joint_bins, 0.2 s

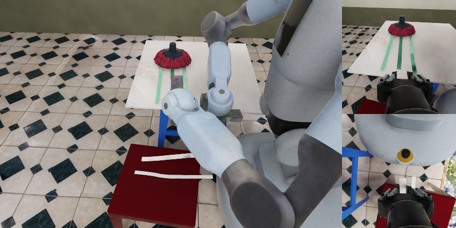R joints -11 64 -68 104 -48 9 -75, 245 -11 -118, 1 0 -100, -11 99 0, 20. L joints 20 -60 36 -98 -27 35 31, 396 -149 42, 8 -76 -65, -99 -10 0, 33. Camera 367 585 692, 4 -71 -70, -100 -6 0

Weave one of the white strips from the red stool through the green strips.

150 116 115 150 130 160 133 22 135 123 132 125 131 131 118 78
